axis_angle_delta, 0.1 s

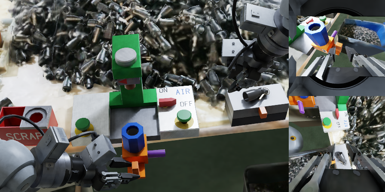R 672 -208 135, 29 32 -90, 95 -23 22, 38. L 510 41 58, 28 -74 -61, -94 -35 0, 35. Camera -4 -1 850, 68 0 -73, -8 -99 -7

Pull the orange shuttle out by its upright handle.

right position: 0.0 -3.0 0.0; rotation: -0.46 -0.12 0.88 13.1; gripper: 4.0
left position: -0.5 1.9 2.9; rotation: -0.49 -0.03 -0.87 0.4; gripper: 3.4
